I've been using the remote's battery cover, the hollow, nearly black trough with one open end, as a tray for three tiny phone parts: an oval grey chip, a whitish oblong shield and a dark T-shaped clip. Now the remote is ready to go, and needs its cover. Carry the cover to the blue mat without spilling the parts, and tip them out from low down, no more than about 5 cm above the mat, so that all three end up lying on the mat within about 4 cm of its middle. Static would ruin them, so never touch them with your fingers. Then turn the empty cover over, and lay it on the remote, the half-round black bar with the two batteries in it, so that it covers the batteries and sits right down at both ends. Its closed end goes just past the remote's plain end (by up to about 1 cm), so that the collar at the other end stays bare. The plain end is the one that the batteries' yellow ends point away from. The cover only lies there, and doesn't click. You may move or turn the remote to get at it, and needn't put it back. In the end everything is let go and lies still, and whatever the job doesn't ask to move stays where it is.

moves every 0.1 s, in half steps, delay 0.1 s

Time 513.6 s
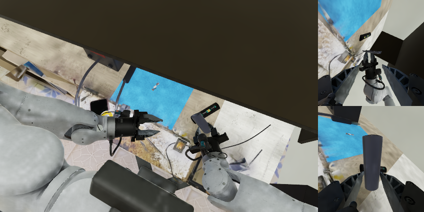C571 R548694297506558582589460522036e602613213 L506678292597525505520414547058e393603295

R498504501476548528490 L470496507
R499502503477548526490 L470496507
R500504504475546526490 L470498507
R499504507476546528490 L470498507
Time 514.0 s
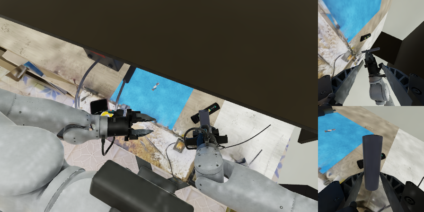C571 R549696296520575564598479494036e599618218 L500677292597525505520414547058e390600292

R506502511476548528490 L468496508
R506504511476548528490 L465496507
R507502514476548528490 L465498507
R509504513473550530490 L467498506
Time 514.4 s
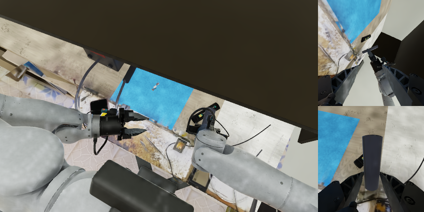C571 R551698296521589540592495462036e597620223 L493676293597525505519414547058e387597288

R510504515473548530490 L471498506
R511502517473548530490 L475498504
R513502516471548531490e495484534 L483500502
R514502518469546532490e495478534 L488500502
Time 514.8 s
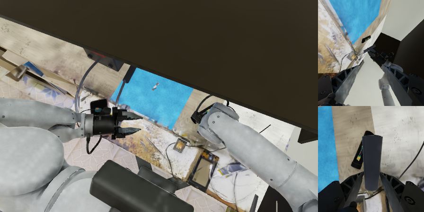C571 R552700297507599513573503432036e595621228 L489676293597525506519414546058e385594285

R517502520472540528490 L494500501
R516504518475536525490 L496500502
R511504512482526518490
R508506507489516513490
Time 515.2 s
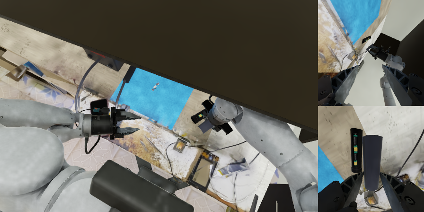C571 R554700300490599495554501416036e594619233 L488676293597525506519414547058e385594285

R503504501492506506490
Re499492507
hold
hold
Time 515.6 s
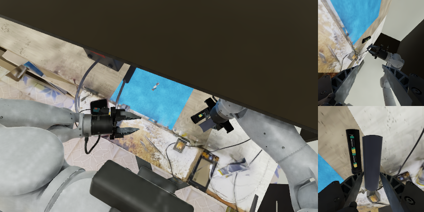C571 R555701300487599492552500414036e593619234 L488676293597525506519414546058e385594285

hold
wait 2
R498504517
R495506534
R492516558502502499490
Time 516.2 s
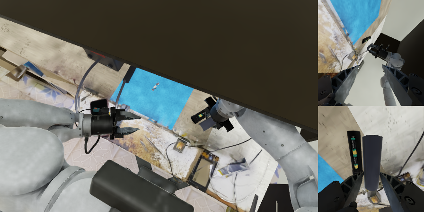C571 R555701303488599492551500414036e591619238 L488676294597525506519414546058e385594285

R491528573
R490534555
R490536532
R495530512
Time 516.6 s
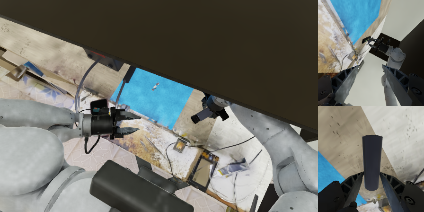C571 R554707314488599493550500414036e585621245 L488676294597525506519414546058e385594285

R496522502
R500514500
R499512498
R499508498
